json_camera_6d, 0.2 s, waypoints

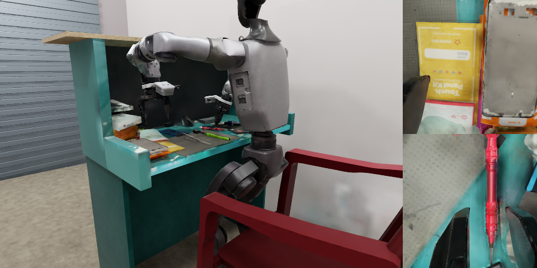R 68 -51 1134, -35 90 26, 12 -24 96, 25. L -143 -51 822, 12 99 12, -74 17 -65, 81. Camera 276, 0 -97 -25
{"right": {"position": [0.068, -0.051, 1.134], "rotation": [-0.929, -0.370, 0.024, 0.119, -0.235, 0.965], "gripper": 0.025}, "left": {"position": [-0.143, -0.051, 0.822], "rotation": [0.664, 0.008, -0.748, -0.738, 0.169, -0.653], "gripper": 0.081}}

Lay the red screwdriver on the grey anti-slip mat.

{"right": {"position": [0.067, -0.035, 1.143], "rotation": [-0.943, -0.332, 0.035, 0.126, -0.258, 0.958], "gripper": 0.024}, "left": {"position": [-0.143, -0.051, 0.822], "rotation": [0.665, 0.007, -0.747, -0.737, 0.168, -0.654], "gripper": 0.081}}
